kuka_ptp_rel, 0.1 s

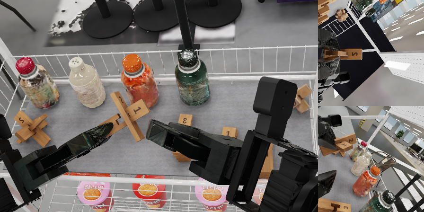R joints -15 -42 33 -102 -92 28 0, 514 -44 164, 56 77 -31, 36 -56 -74, 41. L joints -27 34 -56 -64 95 7 -59, 507 50 163, 39 -87 29, -61 -2 79, 8. Camera 151 -202 733, 56 24 -79, 14 -97 -19

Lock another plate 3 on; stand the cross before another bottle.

R: PTP_REL {A1 0.73, A2 0.20, A3 0.30, A4 -2.33, A5 1.28, A6 -0.97, A7 -4.83}
R: GRIP(41.7)
L: PTP_REL {A1 -0.55, A2 0.65, A3 -0.43, A4 -0.44, A5 -2.59, A6 -2.06, A7 0.13}
L: GRIP(0.0)
